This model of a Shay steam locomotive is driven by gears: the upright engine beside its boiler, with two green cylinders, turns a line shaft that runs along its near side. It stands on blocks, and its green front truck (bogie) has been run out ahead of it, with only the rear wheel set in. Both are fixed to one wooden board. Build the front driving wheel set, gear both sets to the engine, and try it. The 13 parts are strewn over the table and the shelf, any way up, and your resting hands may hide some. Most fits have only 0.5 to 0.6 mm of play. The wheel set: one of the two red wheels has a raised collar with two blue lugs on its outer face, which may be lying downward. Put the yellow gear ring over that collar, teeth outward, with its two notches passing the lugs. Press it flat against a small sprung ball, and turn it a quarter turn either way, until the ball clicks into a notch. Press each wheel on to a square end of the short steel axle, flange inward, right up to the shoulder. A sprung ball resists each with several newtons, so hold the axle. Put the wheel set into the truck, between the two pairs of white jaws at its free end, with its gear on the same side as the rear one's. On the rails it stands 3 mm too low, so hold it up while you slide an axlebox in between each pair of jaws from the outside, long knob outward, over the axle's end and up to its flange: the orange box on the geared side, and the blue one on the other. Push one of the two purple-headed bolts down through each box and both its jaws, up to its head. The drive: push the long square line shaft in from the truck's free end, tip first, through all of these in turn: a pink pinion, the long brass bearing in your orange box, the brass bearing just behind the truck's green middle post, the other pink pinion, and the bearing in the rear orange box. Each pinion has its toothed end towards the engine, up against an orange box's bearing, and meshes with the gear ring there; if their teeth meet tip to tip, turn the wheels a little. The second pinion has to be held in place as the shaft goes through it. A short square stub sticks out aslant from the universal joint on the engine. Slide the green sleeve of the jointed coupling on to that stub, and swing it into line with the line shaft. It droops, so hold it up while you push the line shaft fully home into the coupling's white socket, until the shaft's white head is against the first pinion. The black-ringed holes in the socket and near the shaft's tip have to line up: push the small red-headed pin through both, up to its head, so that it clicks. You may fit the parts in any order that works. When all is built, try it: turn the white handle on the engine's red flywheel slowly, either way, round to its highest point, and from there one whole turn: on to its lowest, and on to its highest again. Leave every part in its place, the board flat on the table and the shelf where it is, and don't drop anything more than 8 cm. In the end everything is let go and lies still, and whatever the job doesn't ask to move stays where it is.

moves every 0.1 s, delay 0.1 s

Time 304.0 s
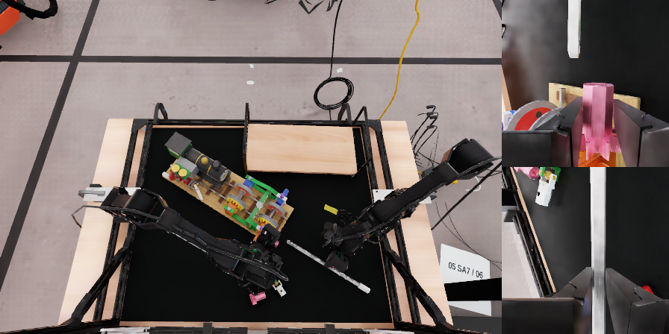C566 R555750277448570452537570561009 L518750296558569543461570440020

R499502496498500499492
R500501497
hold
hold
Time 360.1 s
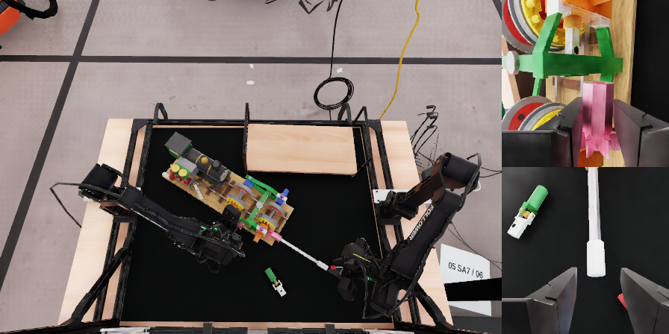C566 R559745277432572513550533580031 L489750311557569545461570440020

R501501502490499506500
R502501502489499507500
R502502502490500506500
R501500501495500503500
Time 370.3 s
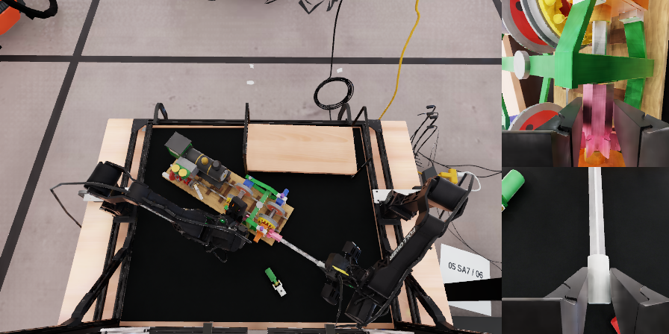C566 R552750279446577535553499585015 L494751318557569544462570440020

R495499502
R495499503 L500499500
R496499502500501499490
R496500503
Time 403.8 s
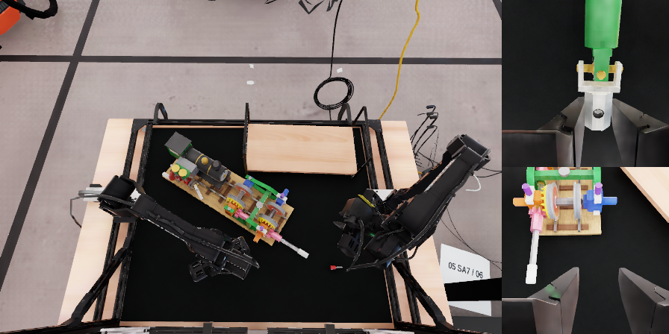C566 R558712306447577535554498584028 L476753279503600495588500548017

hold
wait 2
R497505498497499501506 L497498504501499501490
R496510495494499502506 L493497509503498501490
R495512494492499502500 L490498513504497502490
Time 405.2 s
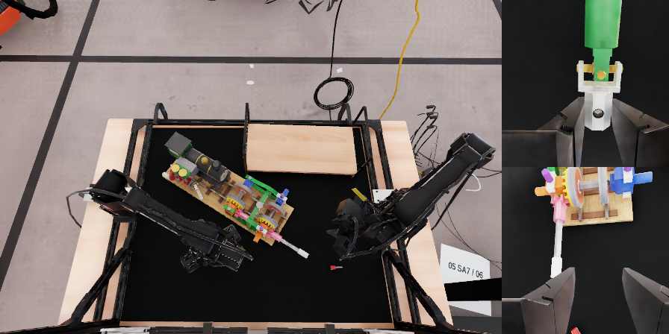C566 R554720302442580517551519584033 L469750288498600505583499555017

R497508497495500501500 L491498512503497502490
R497508497495500501500 L490498511504497502490
R497508496495499501500 L490498511504497502490
R497509496495499501500 L490498512504496502490
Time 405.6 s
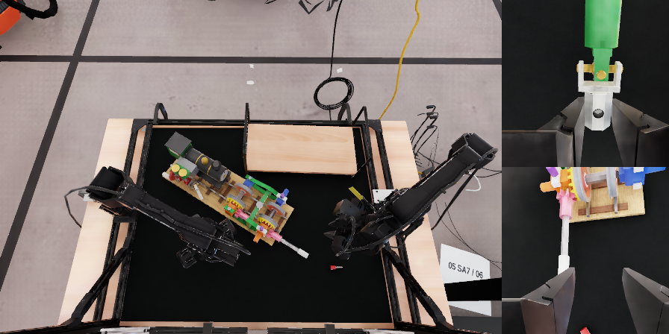C566 R553724300440580510550527583033 L464749293494599510581498559017

R497508496495499502500 L490498512503497503490
R497508497495499502500 L491498513504497503490
R497508497494499501500 L491497512504497502490
R497508496494499501500 L491497512504496502490
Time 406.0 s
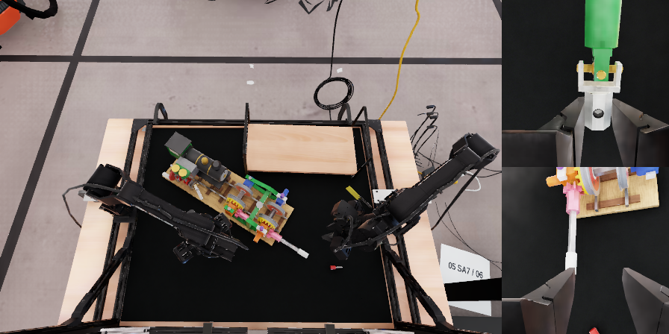C566 R552727298438579503548534581033 L461748298490598515578498563017

R498505498497500501500 L494499507502498501490
R498505498497500501500 L493499508502498501490
R498507497496499501500 L492498510503498502490
R497509496494499501500 L490497512504497503490
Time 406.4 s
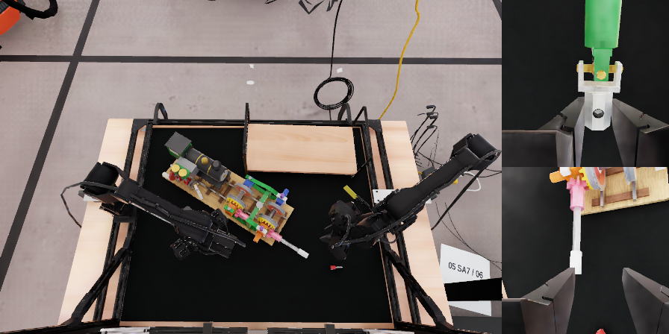C566 R551730297437578499547539579033 L458747302488598518576497565017

R497509496494499501500 L491498512504496502490
R497509496495499502500 L490498512504496502490
R497509496495499502500 L490497512504497502490
R497507496495499501500 L491498511503497502490
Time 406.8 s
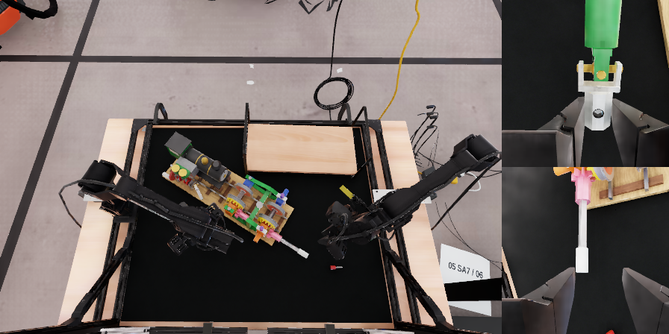C566 R549733296436576493545546576033 L455746306484596522573496568017

R496508496494499501500 L492498510503497502490
R496509495493499502500 L492498511503497502490
R496510496494499502500 L492498510503497502490
R497510496495499501500 L493499508503498501490
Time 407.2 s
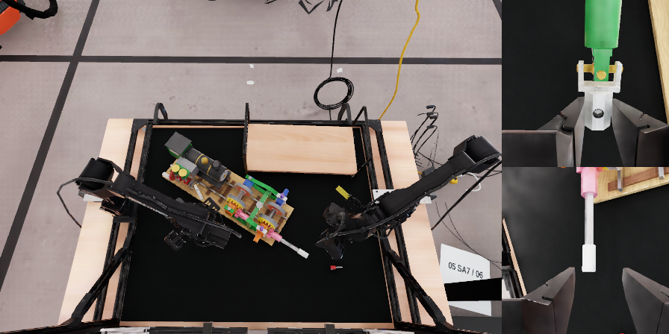C566 R548736294434573484543554572033 L451745311480595526570495571017

R497509496495499501500 L494499507502498501490
R498508497495500501500 L495498507502498501490
R498506497496500501500 L496498506
R498506498496500501500 L497500504
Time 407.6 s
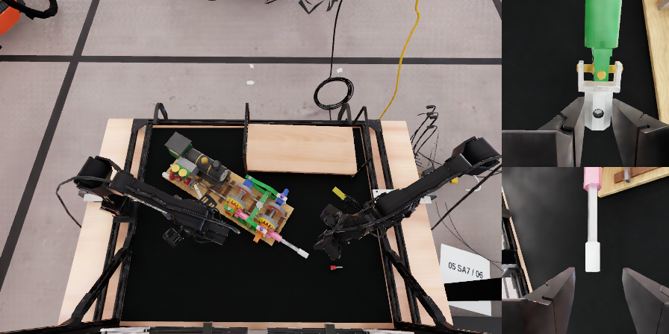C566 R547739292432571479541560569033 L449744313479594528568494573017

R498506498496499501500
R498505497497499501500
R498504497497499501500
R499505498
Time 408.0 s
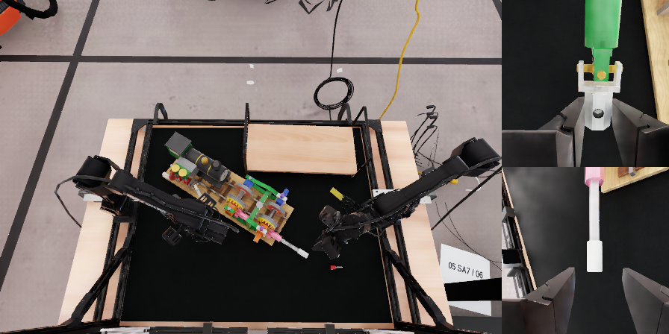C566 R546741292432569476540563566033 L449744313479594528568494573017

R499505499497500500500
R499505498497500500500
R498505498497500501500
R499504497497499501500
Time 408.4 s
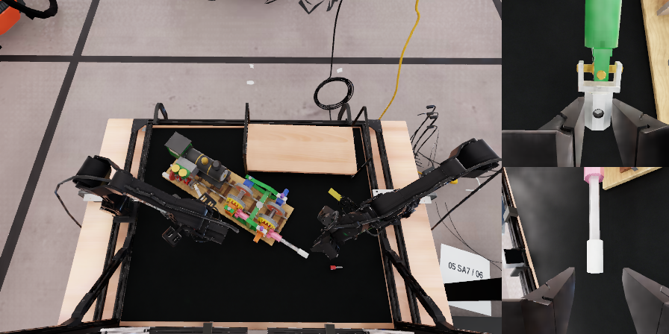C566 R545742291431567473539566564033 L449744314479594528568494573017

R499505498497499500500
R499505498497499500500
R499505498
R499505498498500501500
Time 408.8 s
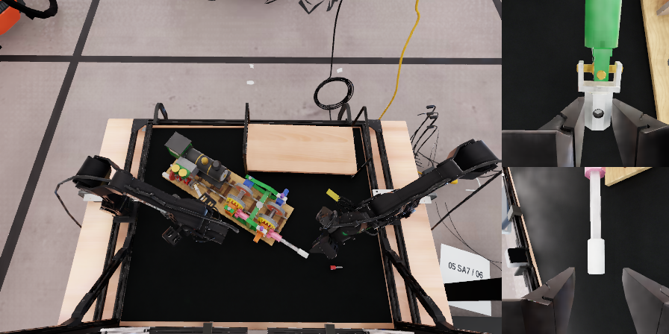C566 R544744290431565469538569561033 L449744314479594528568494573017

R500503499
hold
hold
hold
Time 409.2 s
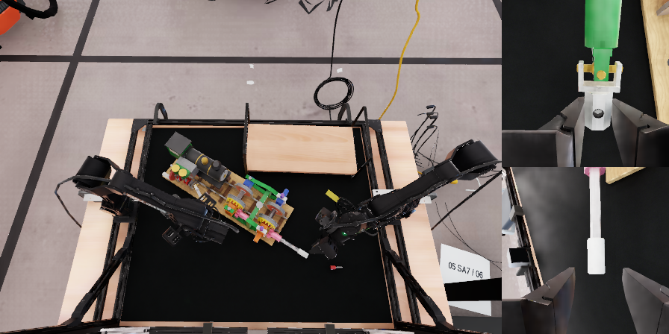C566 R544745290430564469538570560033 L449744314479594528568494573017

hold
R497503500496496498500
R495505499492492496500
R496503498494493497500
R495501498495493498500
R494503499494493498500
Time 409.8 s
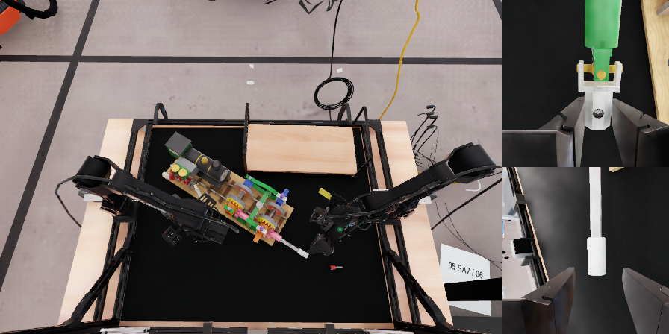C566 R543746289436564458537573557033 L449744314479594528568494573017

R495503499493493498500
R497503498495495498500
R496502499497497499500
R496503499498497499500
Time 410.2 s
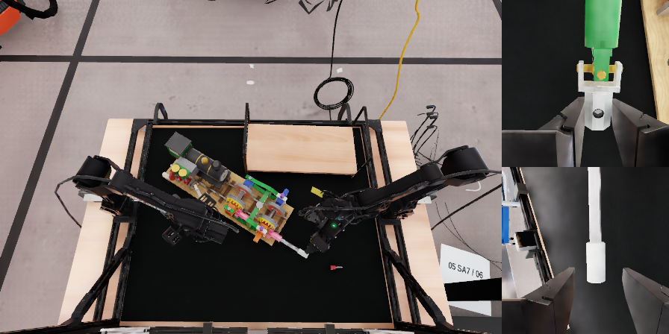C566 R541748289441563449535577554033 L449744314479594528568494573017

R496502497497496499500
R496502498497497499500
R498502499
R497501498
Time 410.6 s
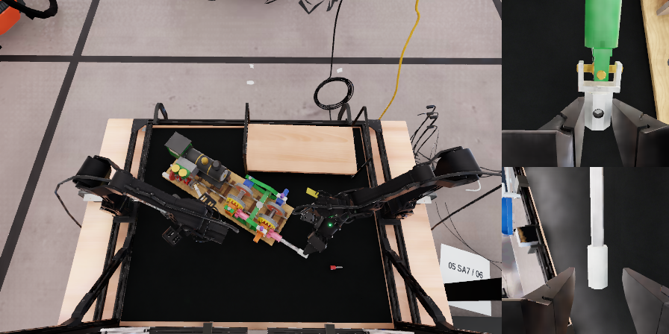C566 R540748288444561444533578552033 L449744314479594528568494573017

R497502498
R497502497
R496502498
R496502498
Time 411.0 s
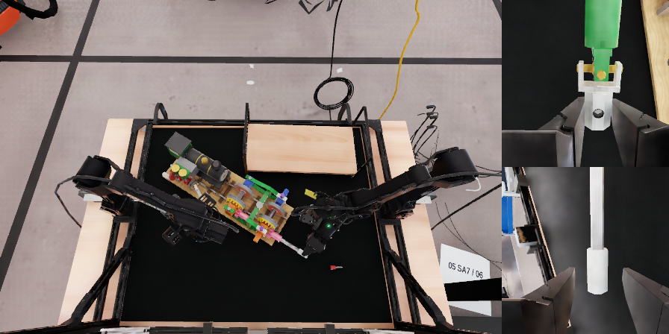C566 R539750287444561444533578553033 L449744314479594528568494573017

R497503497
R497502497
R498501498
hold
